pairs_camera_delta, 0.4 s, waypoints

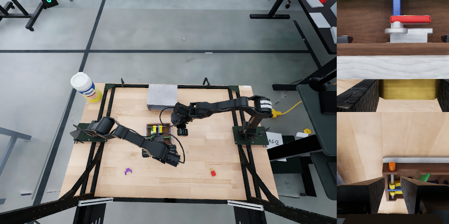R 45 74 892, -49 36 80, 4 92 -39, 24. L -50 228 855, 0 18 98, 100 -4 1, 42. Camera 920, 0 -40 -92

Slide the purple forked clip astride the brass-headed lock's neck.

R: position x=+0 y=+0 z=+0 rotation rx=+0.0 ry=-0.1 rz=+0.1 grip=+1 | L: position x=+2 y=-1 z=+0 rotation rx=+0.2 ry=+0.1 rz=-0.2 grip=+15
